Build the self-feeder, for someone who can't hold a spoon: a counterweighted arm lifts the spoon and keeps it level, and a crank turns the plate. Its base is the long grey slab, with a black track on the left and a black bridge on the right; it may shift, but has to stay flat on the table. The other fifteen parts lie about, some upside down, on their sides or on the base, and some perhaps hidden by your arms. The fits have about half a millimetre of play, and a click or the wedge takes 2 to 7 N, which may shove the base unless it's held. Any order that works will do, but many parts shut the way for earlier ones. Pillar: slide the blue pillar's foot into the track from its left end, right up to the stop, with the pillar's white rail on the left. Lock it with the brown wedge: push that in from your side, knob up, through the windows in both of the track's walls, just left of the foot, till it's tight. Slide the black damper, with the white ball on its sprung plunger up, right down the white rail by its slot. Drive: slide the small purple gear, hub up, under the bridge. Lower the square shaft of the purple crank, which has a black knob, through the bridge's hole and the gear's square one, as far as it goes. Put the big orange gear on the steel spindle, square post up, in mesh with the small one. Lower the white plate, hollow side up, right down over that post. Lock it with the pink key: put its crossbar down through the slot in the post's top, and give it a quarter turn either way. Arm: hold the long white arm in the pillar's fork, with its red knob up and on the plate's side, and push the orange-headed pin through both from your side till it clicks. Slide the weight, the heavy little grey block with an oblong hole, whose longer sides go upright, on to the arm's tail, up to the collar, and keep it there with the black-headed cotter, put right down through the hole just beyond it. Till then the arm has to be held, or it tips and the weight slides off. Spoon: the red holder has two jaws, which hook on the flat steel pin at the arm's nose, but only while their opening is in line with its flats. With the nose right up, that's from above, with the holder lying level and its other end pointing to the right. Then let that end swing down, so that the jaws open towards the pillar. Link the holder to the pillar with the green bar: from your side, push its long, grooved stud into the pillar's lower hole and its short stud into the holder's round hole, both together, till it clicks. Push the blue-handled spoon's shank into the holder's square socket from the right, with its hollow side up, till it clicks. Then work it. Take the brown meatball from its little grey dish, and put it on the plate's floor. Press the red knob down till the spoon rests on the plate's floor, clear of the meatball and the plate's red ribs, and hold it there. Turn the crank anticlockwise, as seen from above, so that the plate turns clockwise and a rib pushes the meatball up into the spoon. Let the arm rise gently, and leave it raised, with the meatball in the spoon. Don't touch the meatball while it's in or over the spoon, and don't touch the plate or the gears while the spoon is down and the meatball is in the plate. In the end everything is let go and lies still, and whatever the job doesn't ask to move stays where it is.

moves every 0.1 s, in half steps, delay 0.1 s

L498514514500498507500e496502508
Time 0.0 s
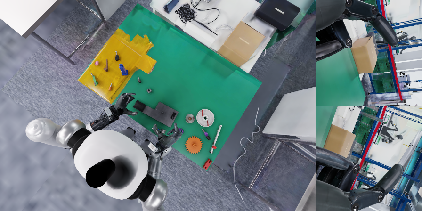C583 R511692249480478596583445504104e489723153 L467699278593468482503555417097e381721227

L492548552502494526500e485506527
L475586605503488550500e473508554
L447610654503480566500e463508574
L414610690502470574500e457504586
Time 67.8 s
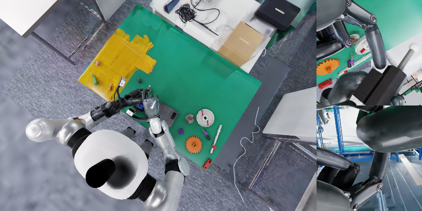C583 R481705293494539592494408539026e526711191 L479710293587452488464455418039e379723246

L472514504
L472514504
L474514502
L475514504
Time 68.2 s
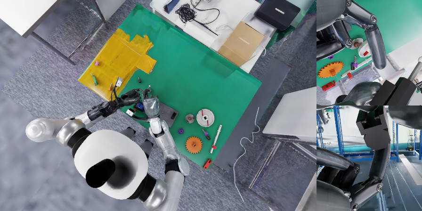C583 R481706293494539592494408539026e526711191 L474713293587452488464455418039e375723245

L477514503
L477512503
L481512502
L484510502
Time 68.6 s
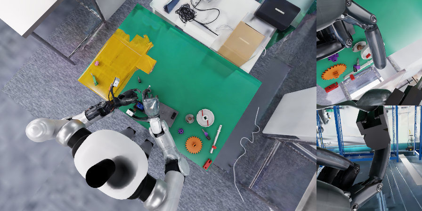C583 R481706293494539592494408539026e526711191 L469715294587452488464455418039e371722245

L484510502
L484510502
L487508503
L488506501
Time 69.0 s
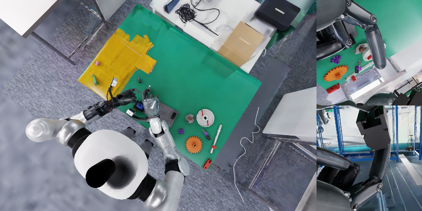C583 R481706293494539592494408539026e526711191 L467717294587452488464455418039e368722245

L488506501
L491506502
L493506500
L493506500
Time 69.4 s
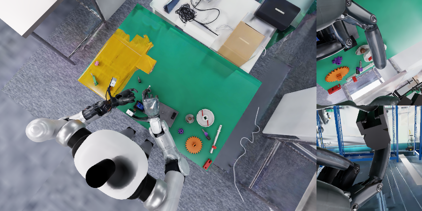C583 R481706293494539592494408539026e526711191 L465718295587452488464455418039e367722245

L490506500
L490506500
L491506502
L491504502
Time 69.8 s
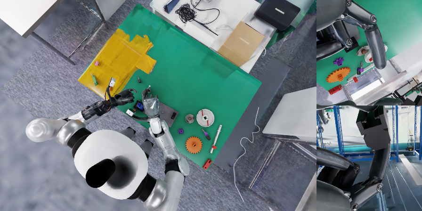C583 R481706293494539592494408539026e526711191 L463719295587452488464455418039e366721245

L491504502
L490506500
L490506500
L491506502
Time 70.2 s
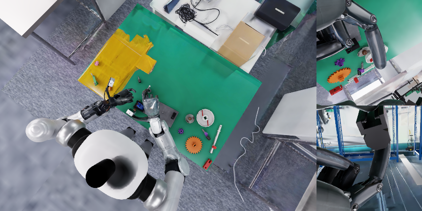C583 R481706293494539592494408539026e526711191 L462719295587452488464455418039e365721244

L496502501
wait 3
Re500500500
R502500499499500506500e499502498
R504498499497500510500e498502497
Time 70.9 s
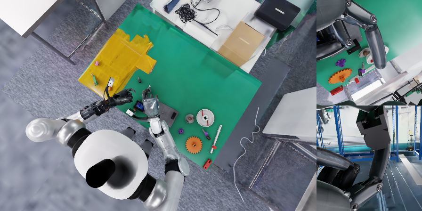C583 R481705293494539592495408539026e526711191 L461720295587452488464455418039e364721244

R504496499495500516500e498504497
R506494498494502522500e496504495
R506494498492502526500e495506494
R508492497490502530500e494506492
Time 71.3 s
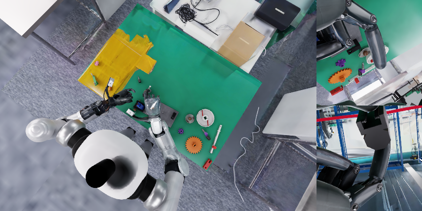C583 R483705293490542590506410543026e526712190 L461720295587452488464455418039e364721244

R509492495488500534500e493508490
R510494497488500537500e493508490
R512496496488502540500e493508490
R511494494486502544500e491510489
